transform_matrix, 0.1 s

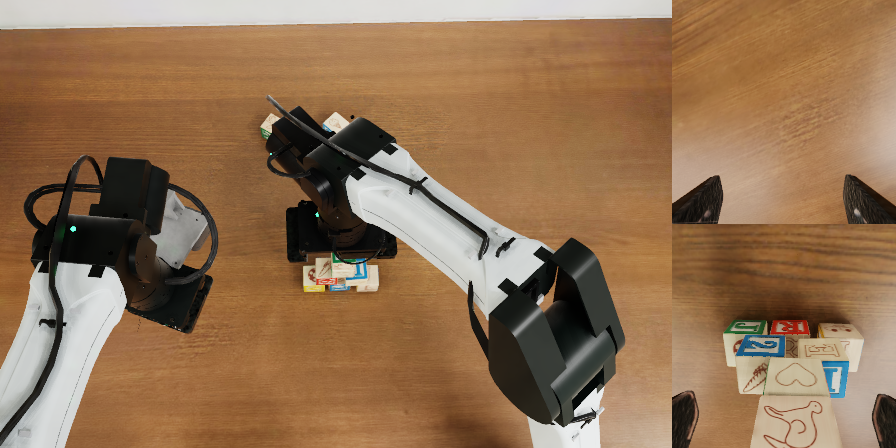R 311 9 103, 0 0 -100, 2 -100 0, 84. L 244 215 135, 12 -5 -99, -37 -93 0, 66. Camera 18 45 888, 39 -4 -92, -3 -100 3
right matrix: 1.000 0.021 0.001 0.311 0.021 -1.000 0.004 0.009 0.001 -0.004 -1.000 0.103; gripper: 0.084
left matrix: 0.922 -0.368 0.119 0.244 -0.365 -0.930 -0.049 0.215 0.128 0.002 -0.992 0.135; gripper: 0.066

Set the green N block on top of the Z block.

right matrix: 0.991 0.020 0.131 0.298 0.015 -0.999 0.042 0.011 0.131 -0.040 -0.991 0.163; gripper: 0.085
left matrix: 0.922 -0.369 0.117 0.244 -0.365 -0.930 -0.049 0.215 0.127 0.003 -0.992 0.135
